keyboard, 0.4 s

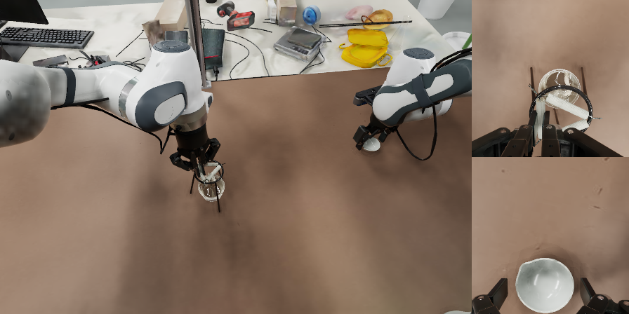R 446 790 646, 0 100 -1, 93 0 36, 86. L -100 667 456, 6 99 -12, 88 1 48, 9. Camera 811, 0 80 60, 100 1 0

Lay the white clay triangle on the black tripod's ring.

R> x4 L> x7
